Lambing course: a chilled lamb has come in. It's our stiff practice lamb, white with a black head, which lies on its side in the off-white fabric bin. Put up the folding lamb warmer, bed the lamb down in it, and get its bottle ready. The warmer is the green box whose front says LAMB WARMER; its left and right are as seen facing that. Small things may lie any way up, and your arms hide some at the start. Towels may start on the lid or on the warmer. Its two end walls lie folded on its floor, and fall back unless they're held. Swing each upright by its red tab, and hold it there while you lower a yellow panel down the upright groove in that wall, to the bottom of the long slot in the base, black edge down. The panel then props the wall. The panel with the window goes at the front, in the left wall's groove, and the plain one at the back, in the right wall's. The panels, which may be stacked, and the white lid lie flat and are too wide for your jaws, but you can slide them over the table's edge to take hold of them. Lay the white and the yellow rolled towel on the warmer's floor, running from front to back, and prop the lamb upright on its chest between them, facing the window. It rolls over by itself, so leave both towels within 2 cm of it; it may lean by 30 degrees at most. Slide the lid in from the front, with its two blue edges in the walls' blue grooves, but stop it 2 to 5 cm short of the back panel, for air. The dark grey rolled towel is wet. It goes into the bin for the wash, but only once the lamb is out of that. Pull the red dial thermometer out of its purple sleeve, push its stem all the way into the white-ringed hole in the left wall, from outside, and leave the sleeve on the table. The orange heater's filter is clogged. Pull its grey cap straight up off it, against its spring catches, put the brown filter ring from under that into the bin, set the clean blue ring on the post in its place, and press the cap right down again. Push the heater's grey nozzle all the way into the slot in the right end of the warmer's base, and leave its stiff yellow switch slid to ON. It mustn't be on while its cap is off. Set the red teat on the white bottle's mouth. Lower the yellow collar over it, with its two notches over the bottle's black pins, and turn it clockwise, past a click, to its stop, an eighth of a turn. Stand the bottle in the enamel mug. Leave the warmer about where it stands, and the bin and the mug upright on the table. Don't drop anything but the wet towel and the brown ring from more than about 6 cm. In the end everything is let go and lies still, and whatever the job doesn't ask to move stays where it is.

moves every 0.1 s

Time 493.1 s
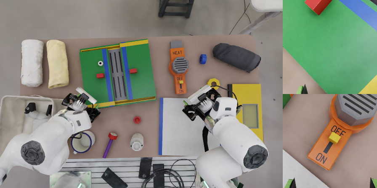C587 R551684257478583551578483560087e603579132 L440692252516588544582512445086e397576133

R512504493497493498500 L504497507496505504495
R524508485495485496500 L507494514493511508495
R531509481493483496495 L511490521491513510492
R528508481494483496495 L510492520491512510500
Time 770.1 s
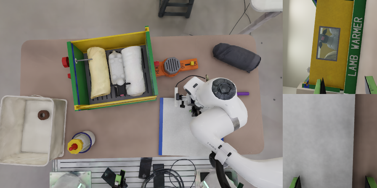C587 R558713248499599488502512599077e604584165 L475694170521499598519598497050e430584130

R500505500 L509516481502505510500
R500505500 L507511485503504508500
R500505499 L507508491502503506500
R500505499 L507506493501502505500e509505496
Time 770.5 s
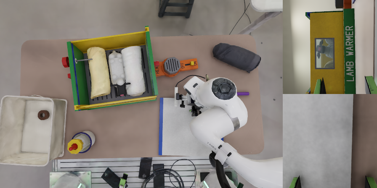C587 R558713248500599488502512599077e604584165 L478699164527499596507600499050e439588131

R500500500 L500500500500500500500
R500500500 L500500500500500500500
hold
L500502500
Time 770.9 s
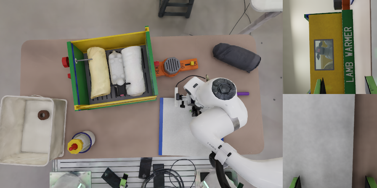C587 R559713248500599488503512599077e604584165 L479700164527499596506600499050e439588131

hold
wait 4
R499500496
R499500492
R499500488
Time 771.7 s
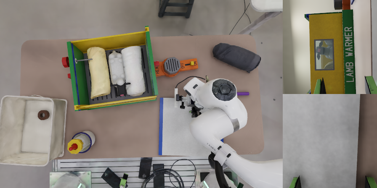C587 R558713246499599488502512599077e603583163 L479700164527499596506600499050e439588130

R500500488
R500500487
R500500487
R500500484
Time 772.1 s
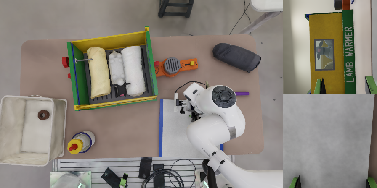C587 R558713241499599488502512599077e596582157 L479700164527499596506600499050e439588130

R499500483
R500500485
R500500487
R504486496
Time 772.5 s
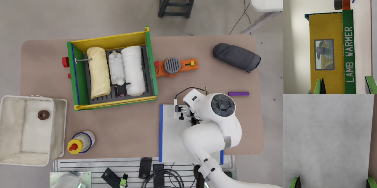C587 R558712235499599488502512599077e586581148 L479700164527499596506600499050e439588130

R507472504500500499500
R517475499501500496500
R527490487502500495500
R535502481503500494500
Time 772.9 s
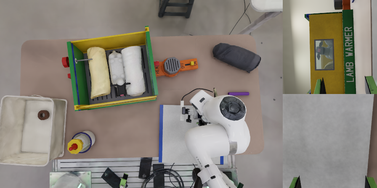C587 R567706233505599489503511599077e579582137 L479700164527499596506600499050e439588130

R522499488503500496500e492503477
R520497490502499497500
R527498487502499496500
R536498483503500494500
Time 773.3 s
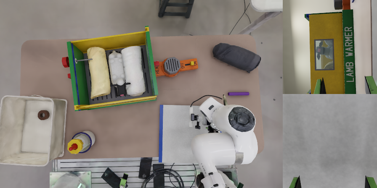C587 R578705227511599492503508600077e576583129 L479700164527499596506600499050e439588130

R521497488503500496500
R520497489503500497495
R527498488503500496495
R535498484503499494500
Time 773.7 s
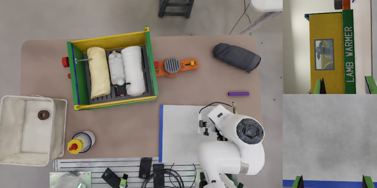C587 R589705222517598495503505600072e572586120 L479700164527499596506600499050e439588130

R521498488502499496500
R521498490502499496500
R525499489503500496500
R529499486503500495500
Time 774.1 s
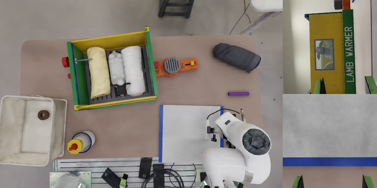C587 R599705217524597497503502600072e569589113 L479700164527499596506600499050e439588130

R519499489503499497500
R509505496e504500496
R505511499
R503513500501500499500
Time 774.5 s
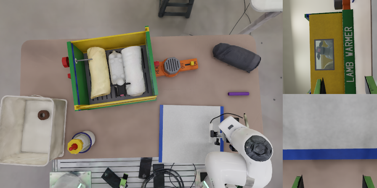C587 R603708214525597499502501600072e569590111 L479700164527499596506600499050e439588130

R502507501
R501505501
R500506501
R500505501
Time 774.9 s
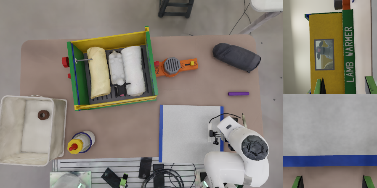C587 R603711214526597499502500600072e570589113 L479700164527499596506600499050e439588130

R500504502
R500503502
R500505501
R500505501
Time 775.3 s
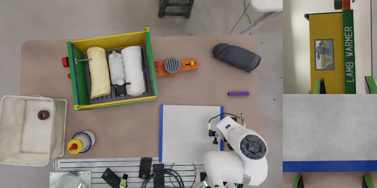C587 R603713214526597499502500600072e570588115 L479700164527499596506600499050e439588130

R500502502
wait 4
R500500501
R500499501
R495499499
R490499497
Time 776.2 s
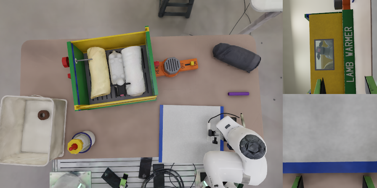C587 R603713214526597499502500600072e570588114 L479700164527499596506600499050e439588130

R486499496
R485499495
R483499497
R479499497
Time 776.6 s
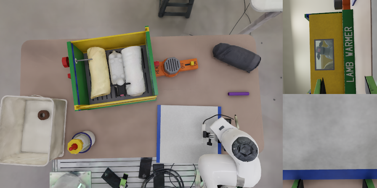C587 R596713213526596500502500600072e570589111 L479700164527499596506600499050e439588130

R476499498
R476499497
R477499498500499500500
R477499498
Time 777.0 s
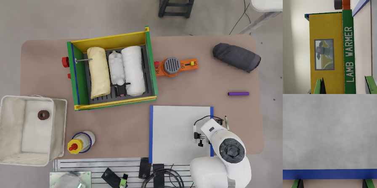C587 R587713212527596500501500600072e571590109 L479700164527499596506600499050e439588130

R477499498
R477499498
R477499498
R477500498
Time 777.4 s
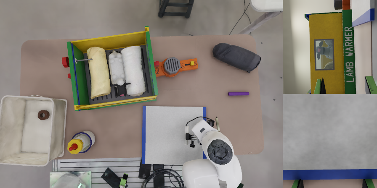C587 R578713211527596500501500600072e571590108 L479700164527499596506600499050e439588130

R477500498
R477499498
R477499498
R477500498
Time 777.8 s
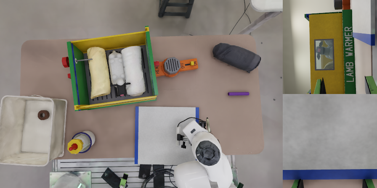C587 R570713210526596500501500600072e571590109 L479700164527499596506600499050e439588130

R477500498
R477499498
R477499498
R478500498500499500500
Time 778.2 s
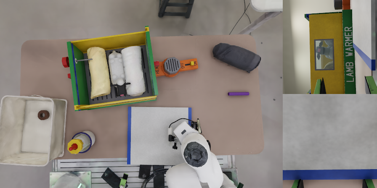C587 R560713209526596500501500600072e571590110 L479700164527499596506600499050e439588130

R478499498
R478500498
R477500498
R478500499
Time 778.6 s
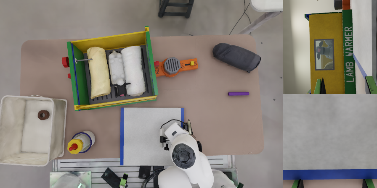C587 R552713208526596500500500600072e570589112 L479700164527499596506600499050e439588130

R478500498e501496509
R478500498e502496510
R477500498
R478500498
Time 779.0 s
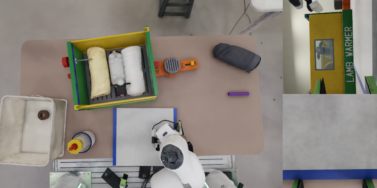C587 R543713208526597500500500600072e570588115 L479700164527499596506600499050e439588130

R478500498
R478500498
R478500498
R480500498
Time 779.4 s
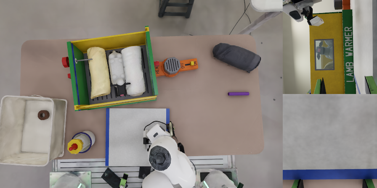C587 R534713207526597500500500600072e568588118 L479700164527499596506600499050e439588130

R482500498
R484500499
R498480500
R511460501
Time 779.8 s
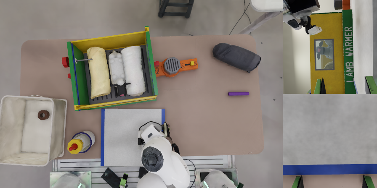C587 R530709207526597500500500600072e568588118 L479700164527499596506600499050e439588130

R512466500
R504488498e507499493
R501503500e502499502
R501500502
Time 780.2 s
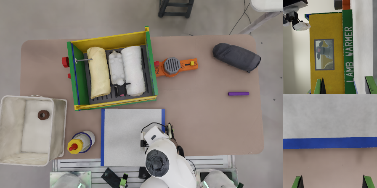C587 R532703206526596500500500600072e571588114 L479700164527499596506600499050e439588130

R500498501
R500498500
R500498500
hold
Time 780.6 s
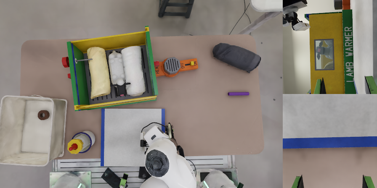C587 R532703206526596500500500600072e571588114 L479700164527499596506600499050e439588131

hold
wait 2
R510497511500501502500 L504507503500501501500
R521495521501502504500 L508514505501501502500
R527494528501503506500 L510520508501501503500
